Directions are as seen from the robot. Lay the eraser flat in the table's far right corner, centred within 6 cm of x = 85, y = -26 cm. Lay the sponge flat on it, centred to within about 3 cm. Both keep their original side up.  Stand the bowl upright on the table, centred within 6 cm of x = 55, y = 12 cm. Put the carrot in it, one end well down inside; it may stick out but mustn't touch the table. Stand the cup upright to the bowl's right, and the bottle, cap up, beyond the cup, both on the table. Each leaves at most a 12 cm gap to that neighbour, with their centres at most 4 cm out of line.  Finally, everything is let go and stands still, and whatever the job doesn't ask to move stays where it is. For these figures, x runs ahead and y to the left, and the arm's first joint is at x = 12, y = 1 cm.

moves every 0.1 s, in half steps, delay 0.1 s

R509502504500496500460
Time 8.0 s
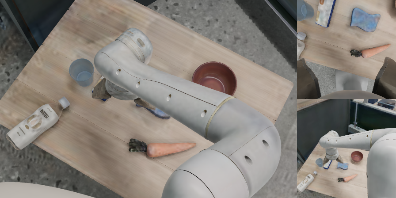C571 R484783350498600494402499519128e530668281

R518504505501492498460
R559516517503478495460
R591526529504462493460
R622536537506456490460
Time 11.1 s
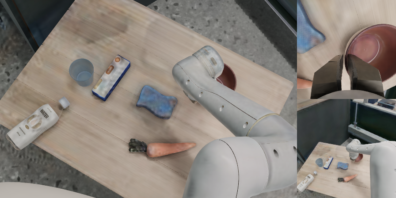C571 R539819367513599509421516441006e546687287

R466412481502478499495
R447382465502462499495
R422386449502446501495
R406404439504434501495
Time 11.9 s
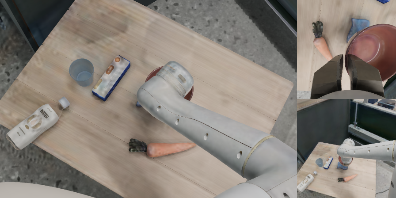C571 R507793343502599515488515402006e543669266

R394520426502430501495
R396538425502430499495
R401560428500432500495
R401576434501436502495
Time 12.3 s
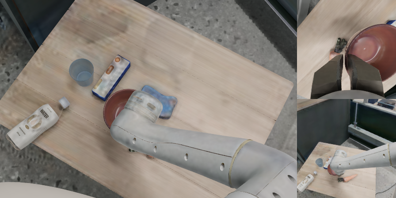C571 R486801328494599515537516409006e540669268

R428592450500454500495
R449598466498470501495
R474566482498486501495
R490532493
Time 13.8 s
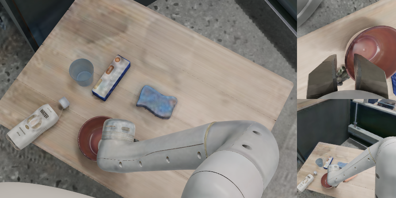C571 R475817319490599512559516421030e536675280

R510414522499498498500
R506426565499492496540
R503448599498488494540
R497472615496486495525
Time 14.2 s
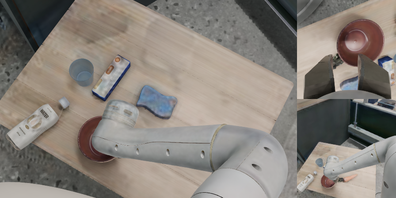C571 R477802331492599511564513425064e535672278

R495486624495484495506
R494502626493484496500
R491514625493484496500
R491532623492484494500
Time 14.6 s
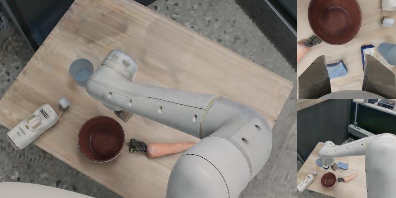C571 R476800358494600507574509433069e529680293

R491542625492484494500
R491554617492484494500
R492560612494486493500
R493550579495490495500
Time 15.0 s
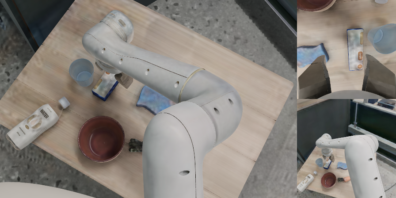C571 R475808384498600503582503443069e520693310

R493538550495492497500
R498534523
R499540504
R501526498
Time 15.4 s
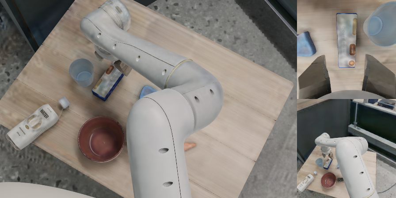C571 R474816391499600501584501445069e514701317

R504508499
hold
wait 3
R500514500
R499528502
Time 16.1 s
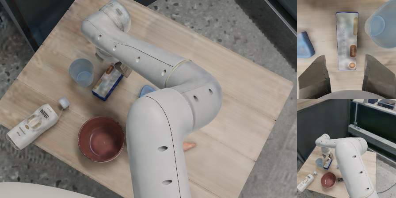C571 R475818391499600501584501445069e513703318

R498548501
R498560501
R499546498498500501460
R499526498498502501460
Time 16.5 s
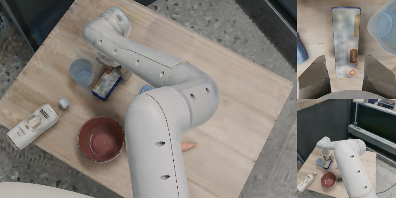C571 R474827391499600500584501445055e513707320

R500510500500502500460
R499506498500500500460
R499504498500498500460
R499504498500500500460
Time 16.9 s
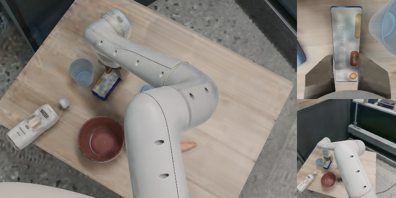C571 R474828392499600500583501445043e513708321

R503486497
R510466497
R545444496500508500490
R576432496500514500490
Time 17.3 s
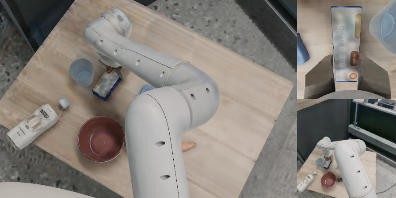C571 R477823391499600500583500444043e516706318

R615454495502520499490
R637480493502524499490
R653494489500526500490
R651494489500526500490
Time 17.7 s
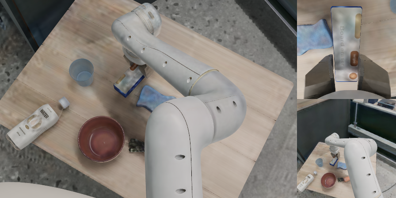C571 R502817389500600500573500432043e527702311

R651496489500526500490
R650498487500526500490
R651498485500528500490
R651498485500528500490
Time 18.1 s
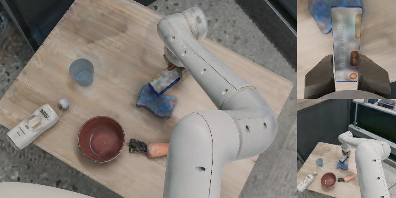C571 R531817387500600501560501420043e539704304

R651500485500526500490
R649500483500526500490
R649502483498526501490
R649502483498526501490
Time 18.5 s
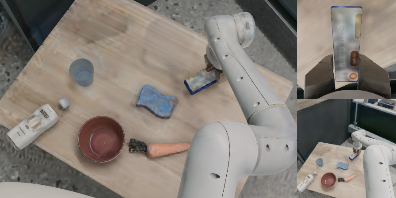C571 R561816385500600501545501411043e549710300

R639512484500524500490
R631520484500524500490
R594546486498518501490
R561572487498510501490
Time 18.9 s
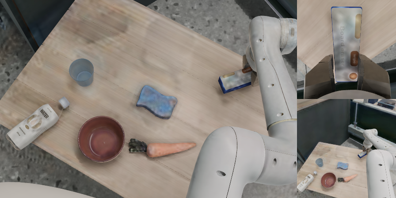C571 R586819384500600501530501405043e555720299

R524560489
R509532493
R502506501
R502502499
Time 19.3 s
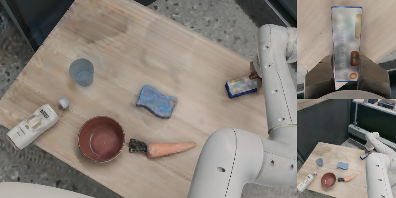C571 R589827383500600500529500404042e556728300

hold
hold
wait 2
R501502498500500500524
R501502498500500500525
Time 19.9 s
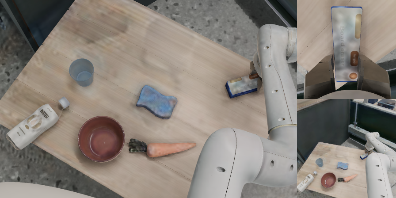C571 R589827383500600501529501404045e556728300

R498488499500500500520
R496470501
R474438497502508499500
R452418493502514499500
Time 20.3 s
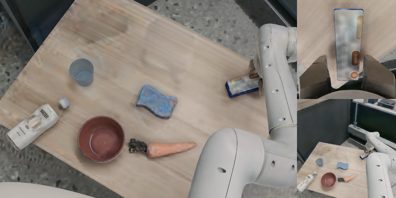C571 R587824381500600499526499403065e556722298

R418432490502520499521
R392462486502528499521
R370484482502528501510
R368490481502528499500
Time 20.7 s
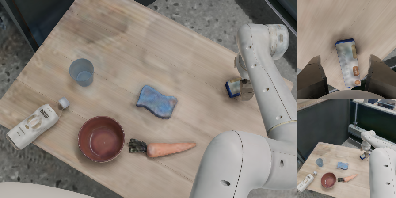C571 R567817377500600500505500400085e553707294

R369492478502528499500
R366492481502528499500
R367494479500528500500
R366496481502526499500
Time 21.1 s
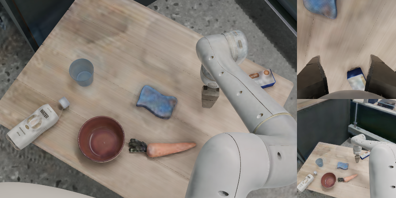C571 R540818371500600500480500402085e547697293

R368498481502528499500
R366496479500528500500
R383496483502522499500
R399496487502518499500
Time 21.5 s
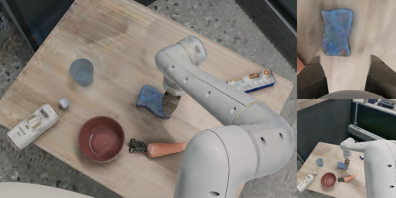C571 R515819366500600500458500409085e540691296

R438496492502510499500
R465494499502502501500
R486494502
R492494502
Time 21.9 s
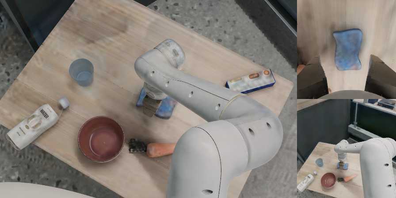C571 R507819365500600501453500412085e537689297

R495496504
R497494503
R497494503
R497496503
R497496503
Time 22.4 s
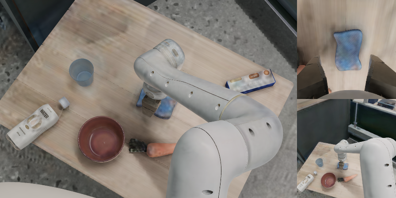C571 R506819365500600501453501412085e536689297

R497498503
hold
hold
hold
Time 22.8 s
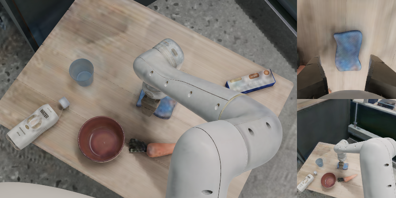C571 R506819365500600501454501411085e536689297

hold
R500512500500502500500
R500524500500504500500
R501544498
R503556497
R503544495498500499460
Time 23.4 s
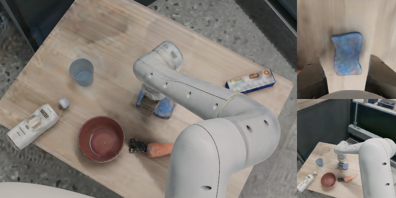C571 R505825366500600502452501412085e536692299

R503526495498500499460
R503510497500500500460
R504506499500500500460
R504504499499500498460
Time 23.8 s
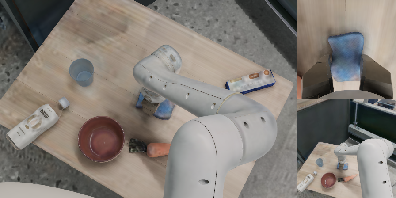C571 R505828365500600501452501412053e536694301

R503502497499500498460
R508484498
R512468499498498501490
R540444508500490500490
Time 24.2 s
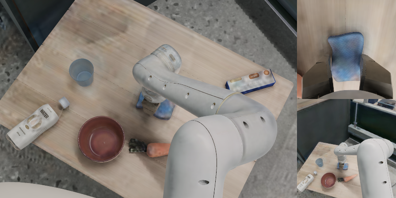C571 R506825365500600500453500412053e537693299

R564430515500484500490
R602446522502476499490
R627472525502470499490
R639486522500470500490
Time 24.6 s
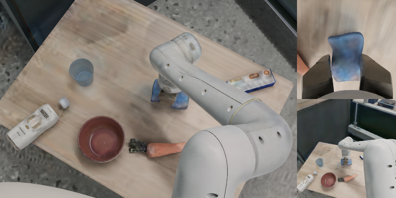C571 R524814369500600501473501404053e542691294

R639492522500470500490
R639492522498470501490
R638492520498468501490
R636494520500468500490
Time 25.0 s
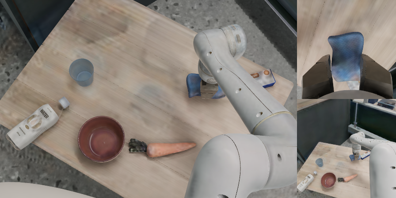C571 R551811375499600501501501400053e550698292

R636494520499470498490
R626506519499472498490
R614520516498474501490
R579548507498482501490
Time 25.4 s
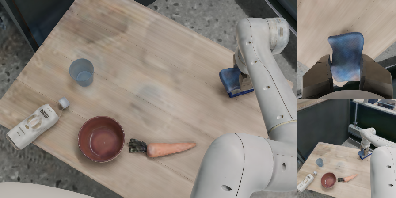C571 R577810380499600501525501403053e554708294

R549570503498492501490
R520554498
R509530495
R503510497
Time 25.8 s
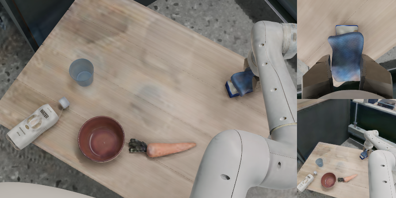C571 R583819381499600500529501404053e556718297

R503504497
R503502497
R504502499
R504502499
R503502497
R503502497
hold
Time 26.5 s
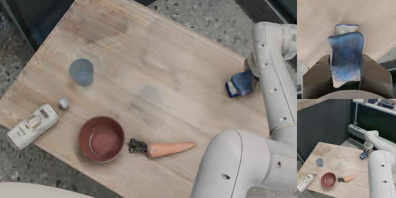C571 R583820381499600500529501404053e556718297

hold
hold
hold
R500500500500500500526
R500500500500500500526
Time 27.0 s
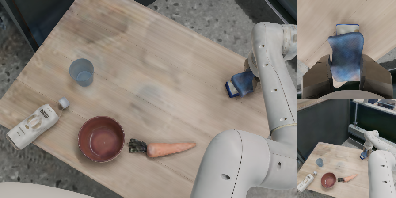C571 R583820380499600500529501404057e556718297

R498482499499500498521
R495466497
R472434483501502498500
R448416469503502495500
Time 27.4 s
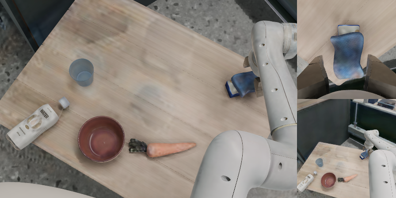C571 R581815378500600499527499404078e556711293

R420430450504504493480
R398460433504506491480
R385478422504504491489
R385480422504504491500
